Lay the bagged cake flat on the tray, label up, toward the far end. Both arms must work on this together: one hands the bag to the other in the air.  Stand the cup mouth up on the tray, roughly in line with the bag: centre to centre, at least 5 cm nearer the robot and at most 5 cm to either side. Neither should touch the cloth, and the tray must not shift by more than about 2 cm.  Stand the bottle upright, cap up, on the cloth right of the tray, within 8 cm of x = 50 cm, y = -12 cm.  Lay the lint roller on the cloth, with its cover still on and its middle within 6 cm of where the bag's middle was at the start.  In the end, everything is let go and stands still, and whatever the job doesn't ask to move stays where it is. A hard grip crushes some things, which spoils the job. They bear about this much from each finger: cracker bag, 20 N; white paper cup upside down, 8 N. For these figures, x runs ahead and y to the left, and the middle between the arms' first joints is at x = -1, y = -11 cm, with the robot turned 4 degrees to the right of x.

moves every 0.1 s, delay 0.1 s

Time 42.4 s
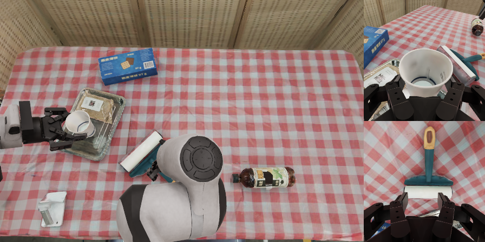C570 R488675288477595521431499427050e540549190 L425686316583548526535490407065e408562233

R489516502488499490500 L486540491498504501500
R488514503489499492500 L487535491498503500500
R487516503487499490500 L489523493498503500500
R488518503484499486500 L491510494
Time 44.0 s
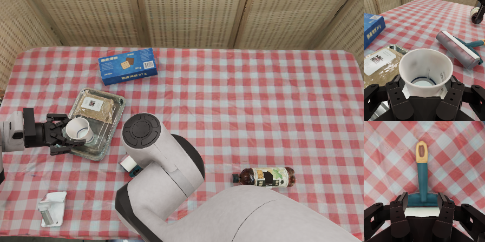C570 R484688285500600501429501430050e544554213 L420697314584550523532489406065e403568240

R495512507 L502501497
R495511507 L502501498
R495510507
R495510507
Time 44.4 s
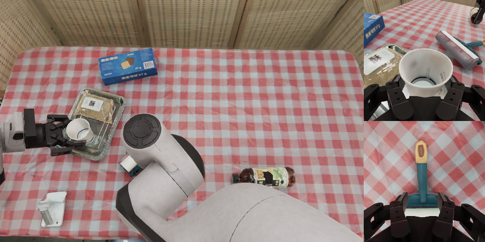C570 R484689285500600501429500430050e544555214 L421697313584550522532489406065e403568240

R496510506
R497510504
R498508502
R499504500
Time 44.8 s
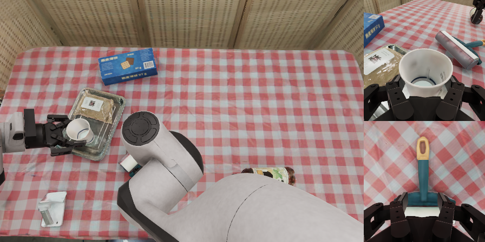C570 R483691287500600500430500428050e544556217 L421697313584550522532489406065e403568240

hold
R501497499
R502496500
R502496499
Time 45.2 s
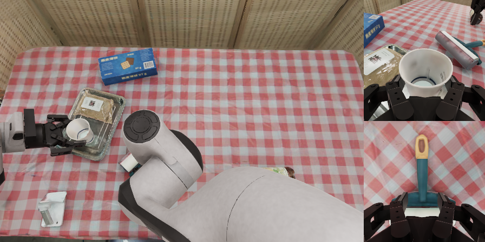C570 R482692287499600499430499428050e545557219 L421697313584550523532489406065e403568240

R502496499
R502496499
R502496499
R502496499
R502497499
R503497498
R503499498
R503500497
R503501497
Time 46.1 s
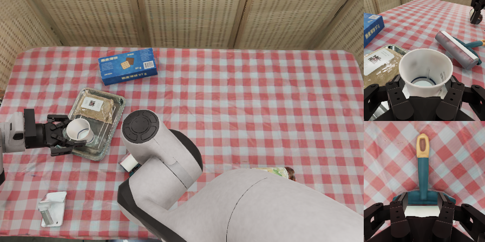C570 R482691288499600500430499428050e544557218 L421697313584550522532489406065e403568240

R502501497
R501501498
hold
hold
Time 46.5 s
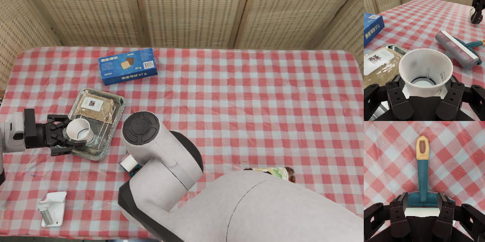C570 R483691287500600500430500428050e544557218 L421697313584550522532489406065e403568240

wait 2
R500514500 L500504500
R501529500500499500500 L500507500
R500534500 L500508500
R496545500499498501500 L500511501
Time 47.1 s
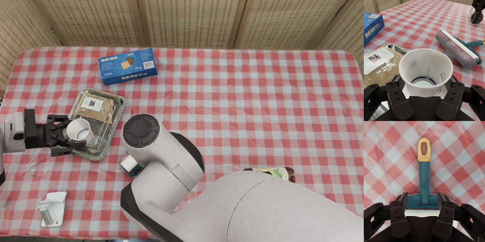C570 R484693287501600501431502428050e544557219 L421698313583550522532489406065e403568240

R493552500498498502500 L500513501
R491551501498498502500 L500514502
R491548502497498503500 L500515502
R491535504498499502500 L500513503
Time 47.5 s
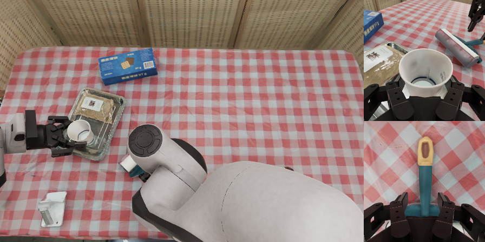C570 R485704285502600501432502427050e544561225 L421699313583551522532488406065e403568240

R491524507 L500511504
R491515508 L499509505
R491511508 L499508505
R491510507499499501460 L499507506501500499520
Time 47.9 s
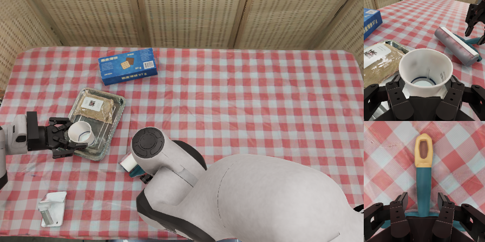C570 R485708285501600500432501427050e543564229 L421700312583551522532488406065e403569241

R492511506499499501460 L498505506501499499520
R494511504499500501460 L498503506501499499518
R496510503499500501467 L499501504501500499506
R497508501499500501479 L499499502
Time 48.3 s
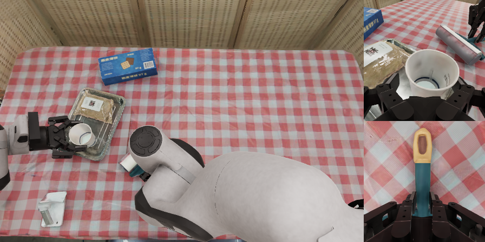C570 R483709287501600501432501427021e543564230 L421702313583550523532489406085e402570242

R498508500499500501478 L500498500
R499508499499500501478 L501497499
R499508499 L501497498
R499508499 L501497498
R499508499 L501497498
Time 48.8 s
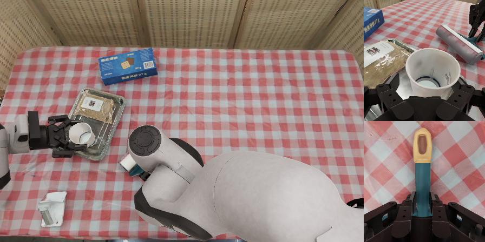C570 R483709287501600501432501427022e542565230 L421703314584550523532489406085e402571243

R499508499 L500498498
R499501499 L486494495
R499493499 L473490491
R505480502 L465485489
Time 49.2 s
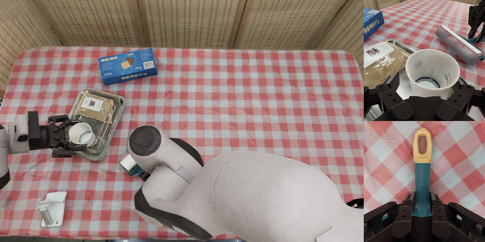C570 R483709287501600501432501427022e542565230 L420702314584549523532489406085e401571242

R511467505 L462481486
R517457507498499501490 L466479486
R531458511499497500490 L472472486498502502500
R543464514500496498490 L477466487498502502500
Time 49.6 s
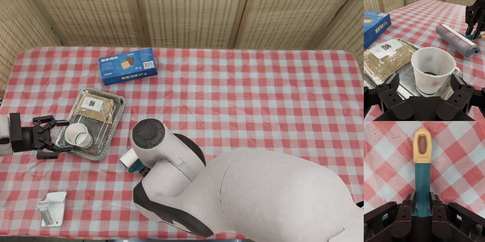C570 R484705290498600500431499427022e545564230 L410698312584548526534490406085e399570240

R550472514500495498490 L480461488497502502500
R540479506500496498490 L486468489496502502500
R539483504499496499490 L486467488496502502500
R540484504499496499490 L486466487496502502500
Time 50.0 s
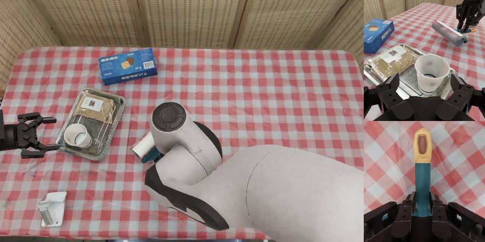C570 R495701297499600500433500425022e549562227 L404689311584548526533492406085e399566235

R545484507499496499490 L484463486496501501500
R538484504500497499490 L487471487495501501500
R540483506500497499490 L490481488495501502500
R540482508500496499490 L495491490495501502500
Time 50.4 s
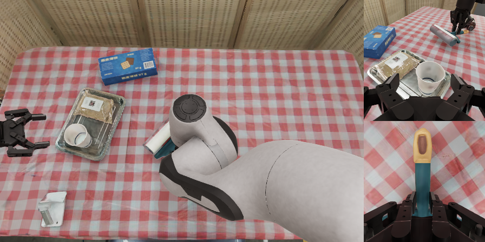C570 R506701301499600500435499424022e553562227 L401680310584547526533492406085e401563231

R544481511500496499490 L498497490495502502500
R535481508500497499490 L499499490495502501500
R536481509500497499490 L499499490495502501500
R537482510499496499490 L499498493497501501500
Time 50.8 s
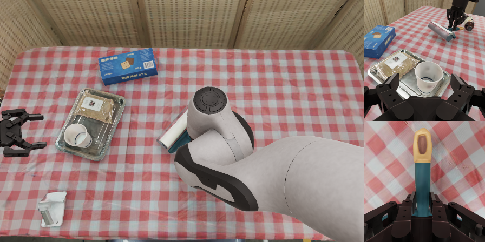C570 R517701306500600500437500423022e556562227 L400679309584548524533491406085e401562230

R541482512499495500490 L498497496
R533483509499496500490 L499496497
R534484510499497501490 L500497498
R534486511499497501490
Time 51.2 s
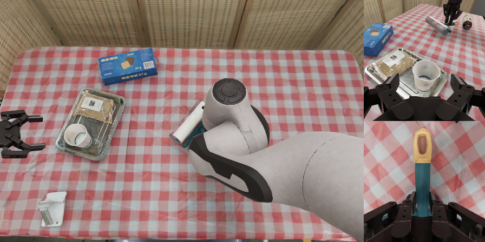C570 R528700311501600501439501421022e559562227 L400678308584549523532489406085e401562229

R537487514498496501490
R528488510498496501490 L501502499
R529489512498496502490 L501502499
R530490514498496503490 L501502499
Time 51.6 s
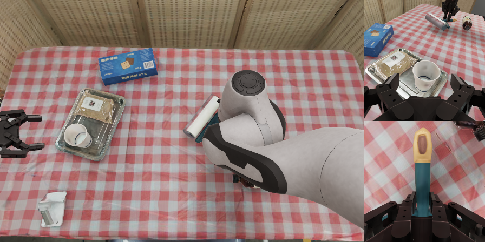C570 R539699316502600501441502420022e562563228 L400678308584549523532489406085e401562229

R535490516498496503490 L501502499
R527490513498497503490
R528494514499496503490
R529498515499496503490
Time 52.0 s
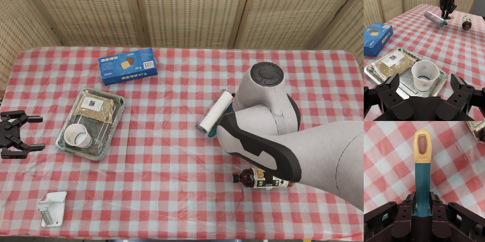C570 R550699321502600501442502418022e565564229 L400678308584549523532488406085e401562229

R530499515499495503490
R524498512499496502490
R516503509499497502490
R507506505499497502490
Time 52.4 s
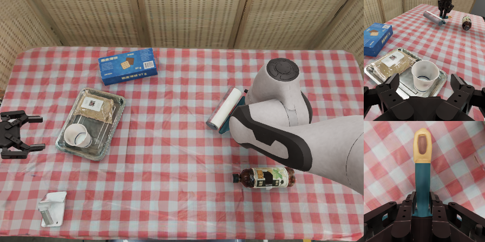C570 R559702325501600501444501417022e569568232 L400678308584549523532488406085e401562229

R503508503499497502490
R502507503500497501490
R502504504501497501490
R502500505501497500490
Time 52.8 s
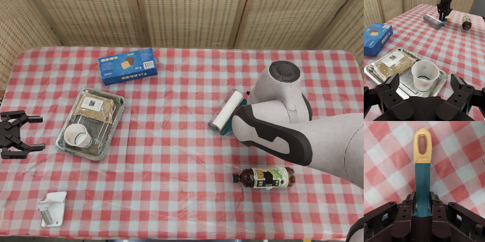C570 R560708325500600499443499418022e571571236 L400678308584549523532488406085e401562229

R502498505501497500490
R502500504501497500490
R502503503501497500490
R502505503501497501490
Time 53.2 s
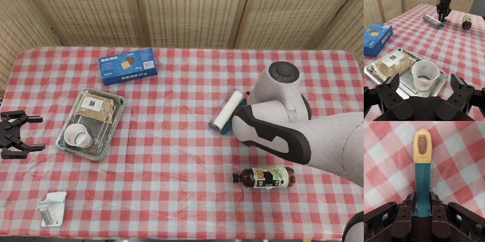C570 R561709326501600499444500417022e571572237 L400678308584549523532489406085e401562229

R502505503
R502505502
R502505502
R502505502
R502505502
R502505502
R502505502
R502505502
R502505502
R502505502
R502505502
R502505502
R502505502
R502504502501497501538
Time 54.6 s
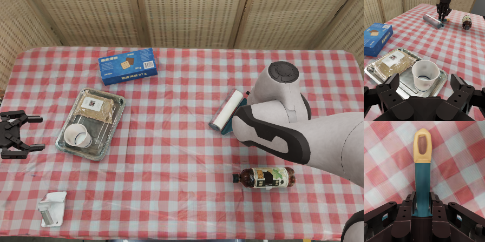C570 R561709326501600499444500417022e571572237 L400678308584549523532489406085e401562229

R501503502501497501538
R501481502501498501538
R501457502500498501528
R499433495501497501540
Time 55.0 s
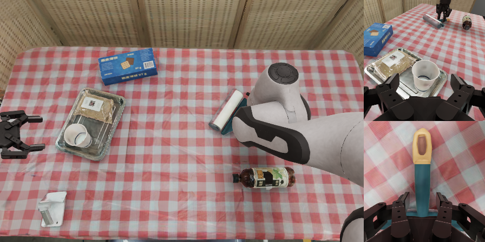C570 R561710326501600499444500417050e571572237 L400678308584549523532489406085e401562229

R498416484500497501528
R498428479500497501524
R497440465497491498512
R495455453493484496500
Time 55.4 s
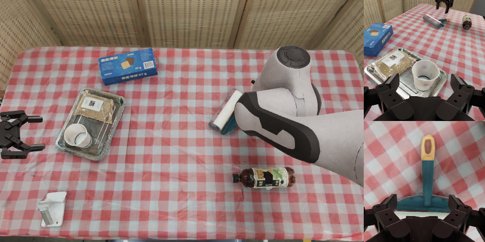C570 R562694328501600501445501416085e569566230 L400678308584549523532489406085e401562229

R492468442491480496500
R490473437490478495500
R493477447493483496500
R495478444493483496500
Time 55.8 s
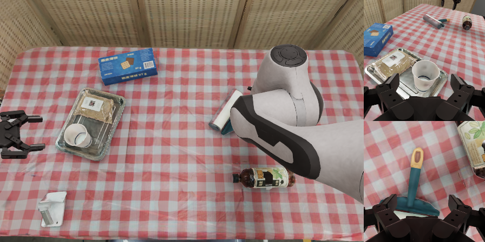C570 R559688318507600494461497408085e565560223 L400678308584549523532489406085e401562229

R496479442493482495500
R498480447494484495500
R497480443494483494500
R498479440493481493500
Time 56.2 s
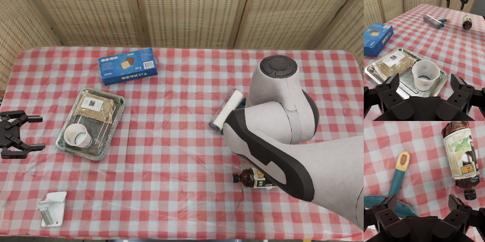C570 R557687307512599489475492404085e560556217 L400678308584549523532489406085e401562229

R499480446494483493500
R500483444493481492500
R502486445493481492500
R503489452494483493500
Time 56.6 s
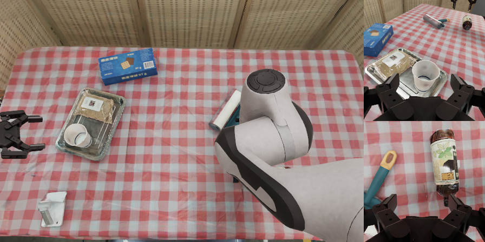C570 R555685295518597486490487401085e556553210 L400678308584549523532489406085e401562229

R507496460496488494500
R510501467497492496500
R511504473498494497500
R510505478499495498500
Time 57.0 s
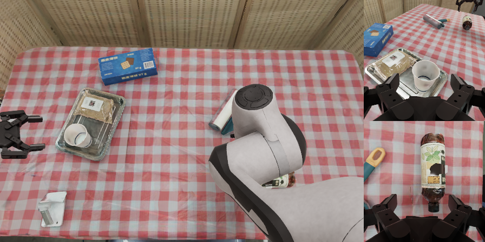C570 R555687287524596483500483401085e553551206 L400678308584549523532489406085e401562229

R510504481500496498500
R510503483500497499500
R509503484
R509504485
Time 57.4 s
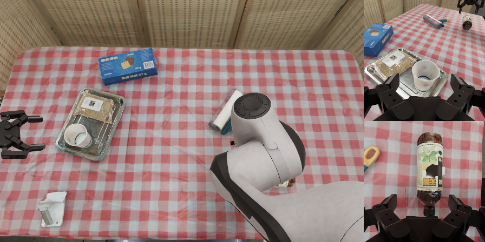C570 R556690284525595483502482402085e553551206 L400678308584549523532489406085e401562229

R509504486
R508504487
R507502488
R506501490
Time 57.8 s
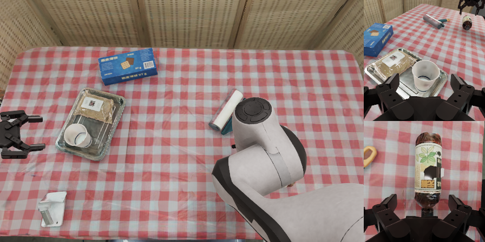C570 R557691283525595484503482402085e554551206 L400678308584549523532489406085e402562229

R505500490
R505499491
R505499491
R505499491
R504499492
R503497494
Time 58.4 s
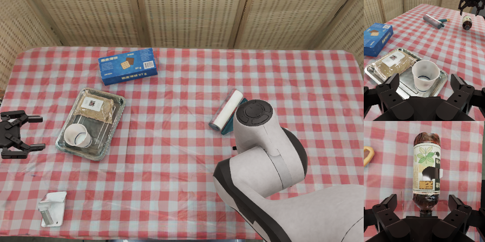C570 R558692282525595483503482402085e554551206 L400678308584549523532489406085e401562229

R502495496
R501494498
R501494499
R501495499
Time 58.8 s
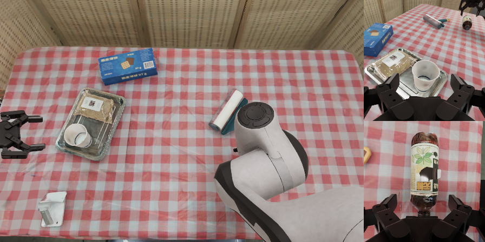C570 R558692281525595483502482402085e554551206 L400678308584549523532489406085e401562229

R501496499
R501498499
hold
hold
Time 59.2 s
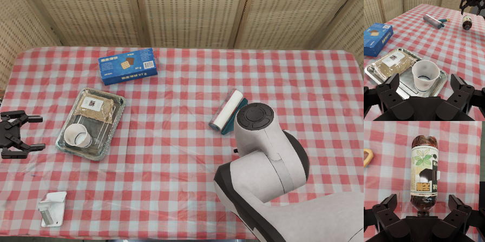C570 R559691281526595484503483402085e553551204 L400678308584549523532489406085e401562229

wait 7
R502515497
R506530494
R507534494
R509544495
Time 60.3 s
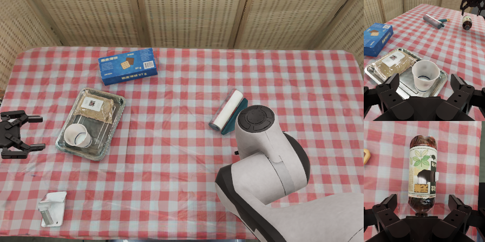C570 R560693279527595484504482402085e554551205 L400678308584549523532489406085e401562229

R509549497
R507547498
R505543499
R501531502
